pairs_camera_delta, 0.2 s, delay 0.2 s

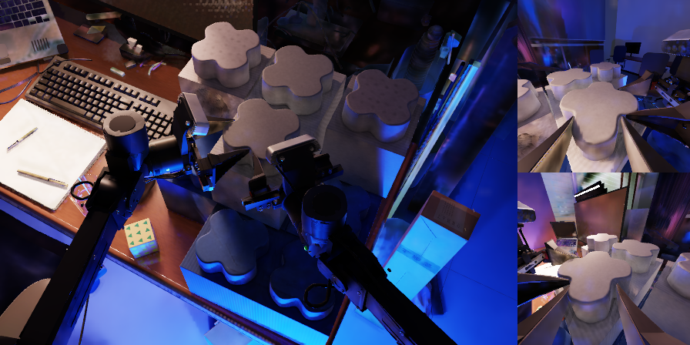R 27 -32 786, -37 -72 58, 93 -32 19, 66. L -41 -59 801, 92 -26 28, 38 78 -50, 65. Camera 994, -1 -53 -85

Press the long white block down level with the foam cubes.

R: position x=-3 y=-13 z=-21 rotation rx=-6.3 ry=+2.3 rz=-2.5 grip=-41 | L: position x=-3 y=-16 z=-24 rotation rx=-1.6 ry=-1.8 rz=+1.3 grip=-41
